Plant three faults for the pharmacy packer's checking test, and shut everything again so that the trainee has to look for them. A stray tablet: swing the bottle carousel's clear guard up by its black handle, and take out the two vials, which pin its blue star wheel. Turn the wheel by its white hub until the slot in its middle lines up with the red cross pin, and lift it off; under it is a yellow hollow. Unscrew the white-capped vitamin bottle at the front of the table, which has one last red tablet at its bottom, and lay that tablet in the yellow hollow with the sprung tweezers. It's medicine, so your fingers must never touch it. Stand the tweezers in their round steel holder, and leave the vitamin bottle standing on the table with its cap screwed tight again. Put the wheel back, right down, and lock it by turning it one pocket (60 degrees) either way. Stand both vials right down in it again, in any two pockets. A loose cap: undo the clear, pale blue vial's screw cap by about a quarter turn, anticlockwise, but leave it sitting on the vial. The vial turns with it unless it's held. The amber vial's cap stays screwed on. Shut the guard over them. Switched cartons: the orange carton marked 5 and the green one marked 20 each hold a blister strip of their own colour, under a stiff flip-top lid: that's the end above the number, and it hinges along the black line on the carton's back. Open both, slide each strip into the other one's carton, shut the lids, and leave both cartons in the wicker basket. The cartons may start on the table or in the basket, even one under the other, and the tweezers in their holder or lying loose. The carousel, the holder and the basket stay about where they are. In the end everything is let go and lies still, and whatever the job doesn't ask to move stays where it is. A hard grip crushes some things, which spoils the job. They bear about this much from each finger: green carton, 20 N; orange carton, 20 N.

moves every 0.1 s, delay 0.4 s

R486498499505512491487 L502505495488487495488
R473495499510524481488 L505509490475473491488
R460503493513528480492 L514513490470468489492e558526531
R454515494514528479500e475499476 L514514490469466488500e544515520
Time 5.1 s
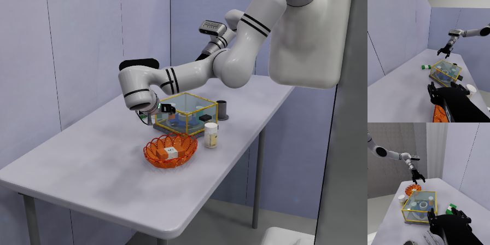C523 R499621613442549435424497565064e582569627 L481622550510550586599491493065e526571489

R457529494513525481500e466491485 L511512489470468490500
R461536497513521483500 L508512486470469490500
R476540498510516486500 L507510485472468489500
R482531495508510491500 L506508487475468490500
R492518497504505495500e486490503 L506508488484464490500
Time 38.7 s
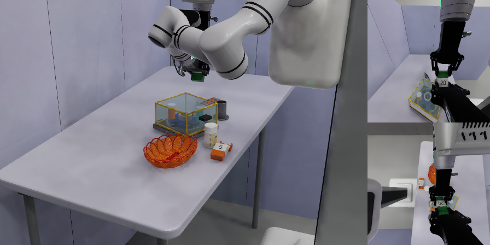C523 R511591576497600493406500533036e543520625 L511599574528554579594500467036e519558466

R500497502473502508500
R500497502473502508500
R500497503473502508500e554545504
R500498502473503507500e548543493
R501498502473503506500
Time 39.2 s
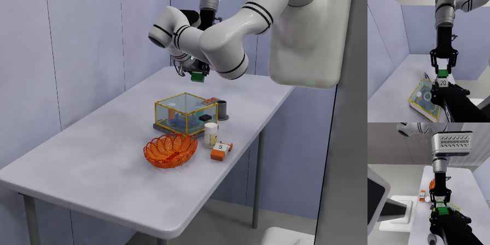C523 R511589577483587453405499531036e563536646 L510599574528554579594500467036e519558466

R500498502473502506500
R500498503473502506500
R500499501483502503514
R499499500494502500512
R499497500499501500508
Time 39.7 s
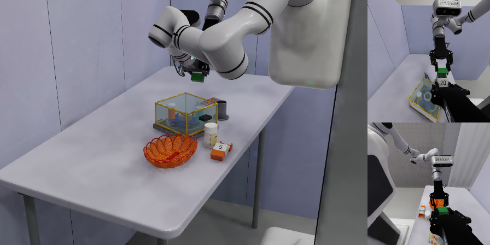C523 R512588578472554420405498531036e586555647 L511599574528554579594500467036e519558466

R499498500 L498502499
L498502499
L498501499
R498499496515500495500
R497501493530500490500
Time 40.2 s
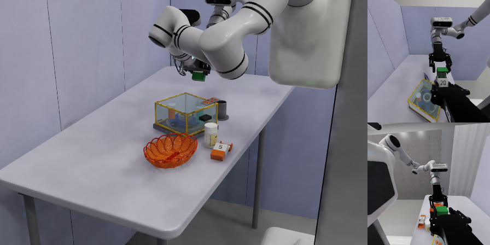C523 R512588579469537412406500534047e590560643 L511598574528554579594500466036e519558466

R496499493538497492500
R495502496539497491500
R495499494539497492500
R495498493539496491500
R495497492538496491500e423444433
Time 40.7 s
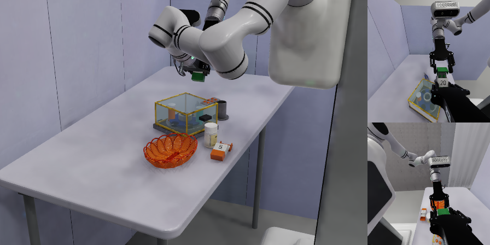C523 R512589576474561425407504535047e582552646 L511599574528554579594500467036e519558466

R494496491538497490500e437452412
R498497491522497494494
R500497493507497499494
R501500502501500500487
R500501501501500500487
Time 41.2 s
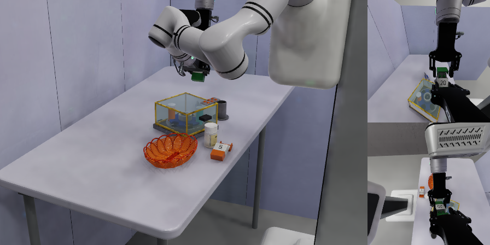C523 R510590574493598480407501536047e548525635 L511599574528554579594500467036e519558466

R500501501500500500487
R500500501500500500487
R500500500500500500487
R500499500500500500488
R500500500500500500493
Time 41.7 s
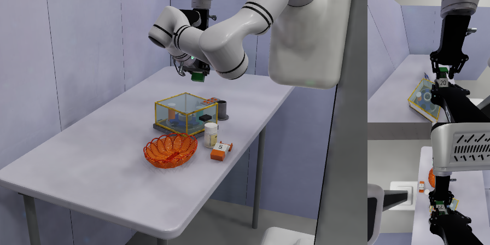C523 R510589572497600492406500534029e540519622 L511599574528554579594500467036e519558466

hold
hold
hold
hold
R501496505497500501500
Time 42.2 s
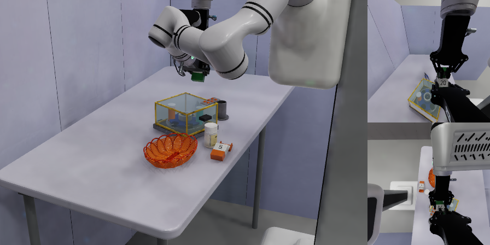C523 R510589572497600492406500534014e540519622 L511599574528554579594500467036e519558466

R503493509495500502500
R504493513490500503500
R504494512486500505500
R504498515482502506500
R504501515478501507500
R504503515477502506500
R504505514477503506500
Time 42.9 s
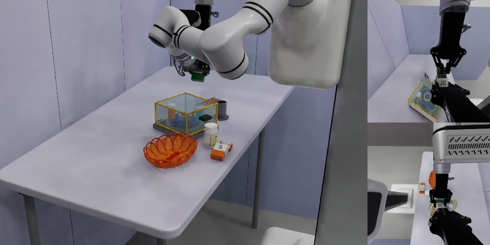C523 R511586575493598481405499532014e546522631 L511599574528554579594500467036e519558466

R502503502494502500500
R499502494512503494500
R495496485520498495500
R495498486520497495500
R496501489518497495528
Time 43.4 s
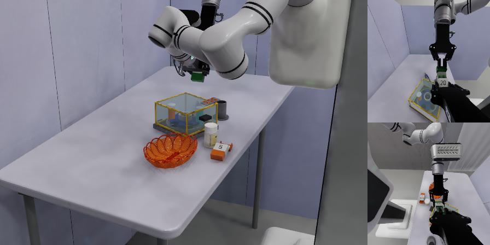C523 R513587581482585450406501535014e563534647 L511599574528554579594500467036e519558466

R497503492517498495528
R499503496510499497519
R500500497503499500500
hold
hold
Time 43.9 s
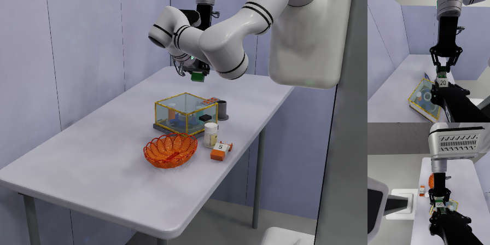C523 R511587576492597477406500534030e548524636 L511599574528554579594500467036e519558466

hold
hold
R501504501
R501508501
R501508501
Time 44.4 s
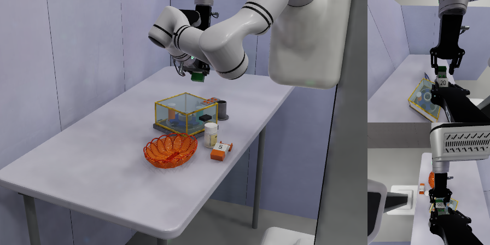C523 R511587575493598482406500534041e545522631 L511599574528554579594500467036e519558466

R501505499
R501505499
R502506500
R502507500
R501506500
R501504499500499500494
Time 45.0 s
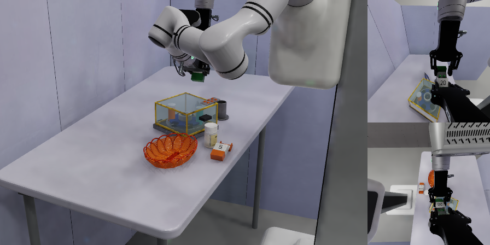C523 R511590576493598482406499534041e545523632 L511599574528554579594500467036e519558466

R501502499500499500494
R501501498500499500487
R500501499500500500487
R500500499500500500491
R500500499500500500495
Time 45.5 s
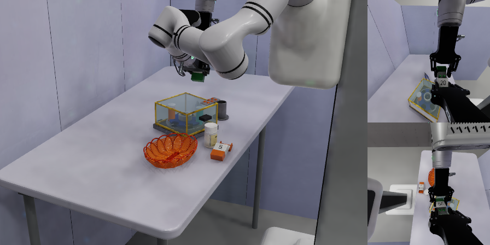C523 R511592576493598483406499534038e546524632 L511599574528554579594500467036e519558466

R500500499500500500495
R500500500500500500495
R500500500500500500505
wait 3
R501495502
R502490505
R503484509
R503481511
R504478513
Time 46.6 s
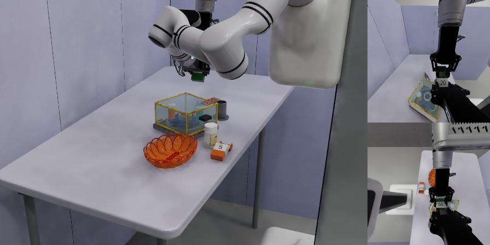C523 R511592576493598482406499534030e546524632 L511599574528554579594500467036e519558466

R504477515
R503476510
R502474506
R501484503
R499494502
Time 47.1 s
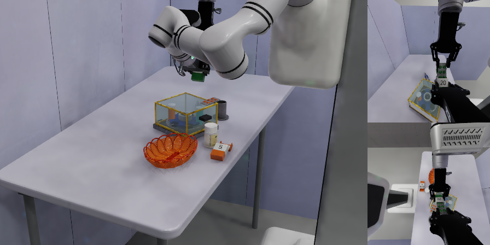C523 R513584581493598482406500534030e547520635 L511599574528554579594500467036e519558466

hold
hold
hold
hold
R504498510502500499500 L489513507486504506500
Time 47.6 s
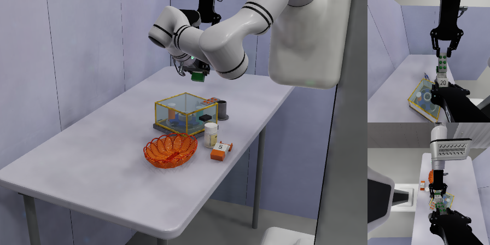C523 R514576583493598482406499534030e548515638 L511599574528554579594500467036e515555471

R508496520503500499500 L478525514472507512500
R512495532505500499500 L469528521464513519500
R515494538506500498500 L467531523460515521500
R514495535506501498500 L477528521470512516500
R511495528505501499500 L489527517480509511500
R506497515 L498525507489505505500
R502499505e506491506 L503518504497503501500
Re504492504 L503509501500501500514
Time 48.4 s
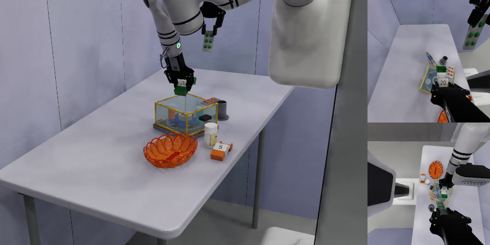C523 R519574596496599490406499533030e552513642 L498614580518591537589500455036e498541496

L501504500500500500513
L502501501500500500510
hold
hold
hold
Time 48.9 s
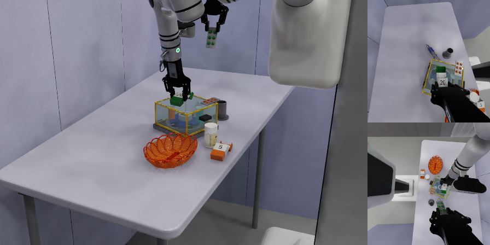C523 R521574601497600493406499534030e555510645 L496623583513596523587500450043e500539513

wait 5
L498484496
L496468491
L505477474500499500505
L518495458
L528515445499498500500
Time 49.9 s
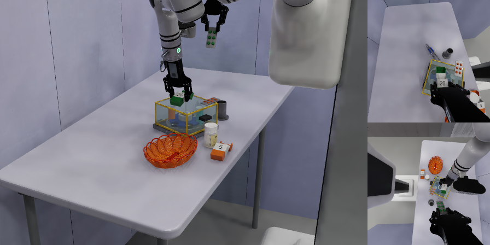C523 R521574601496600493406499534030e555510645 L497622583514596523587500450048e500539512

L528523444499496501500
L530528444499496500500
L530528446499496500500e524526446
L529531447499496500500e532526447
L529535447499495499500
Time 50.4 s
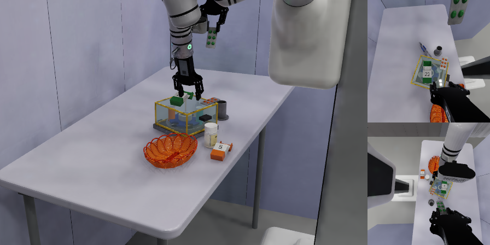C523 R521573601496600493406499534030e555510645 L506618567513596524587500451052e498540494

L523533455500495500500
L518529463500496500500
L508516480
L501505492
L498500500
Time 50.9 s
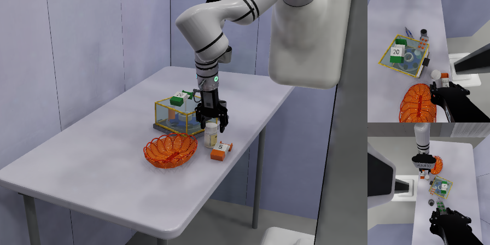C523 R521573601496600493406499534030e555509645 L521634542512596524590500456052e510551470

L498500498
L499500499
hold
hold
hold
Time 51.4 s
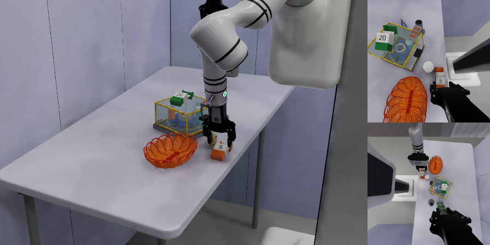C523 R521573601496600493406499534030e555509645 L524639535512596525591500459052e517553461

L499502499
L499504499501500500500
L500506500503500500500
L501506499
L500506498502500499500
L500506500
L501506500
L502505502
L502505503
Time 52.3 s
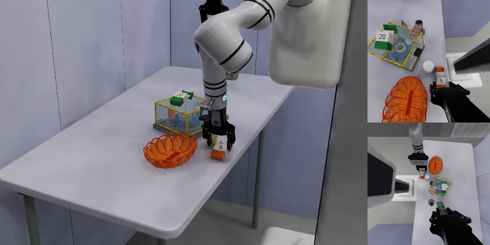C523 R521573601496600493406499534030e555509645 L524641535512595528591501458052e519553460

L502505503
L503505503
L503505503
L502506502
L502506502
